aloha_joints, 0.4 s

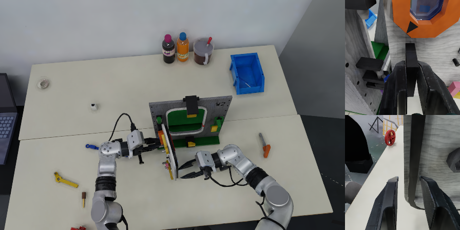R joints -72 -53 78 21 73 -14 68, 283 -10 161, -21 95 -25, 98 21 -1, 23. L joints -69 38 -36 57 -42 0 -76, 393 63 169, 19 -95 -26, -98 -19 -1, 10. Camera 79 22 1017, 44 -2 -90, -8 -100 -2
[-1.210, 0.655, -0.634, 0.996, -0.732, -0.001, -1.330, 0.12, -1.258, -0.928, 1.355, 0.363, 1.267, -0.249, 1.187, 0.28]

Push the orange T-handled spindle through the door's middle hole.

[-1.210, 0.655, -0.634, 0.996, -0.732, -0.001, -1.330, 0.00, -1.250, -0.965, 1.340, 0.383, 1.287, -0.261, 1.225, 0.28]
